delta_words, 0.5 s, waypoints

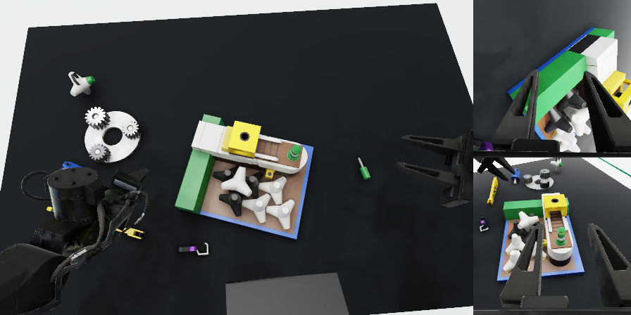R 255 409 137, -93 11 36, 36 -1 93, 36. L -188 556 127, 20 74 65, 45 -66 61, 37. Camera 677, 0 95 30, 100 0 0

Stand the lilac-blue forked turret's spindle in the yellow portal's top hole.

R right 0 tipaway 0 close 1 L left 182 down 53 away 14 tipnear 7 ccw 1 tipleft 14 open 1
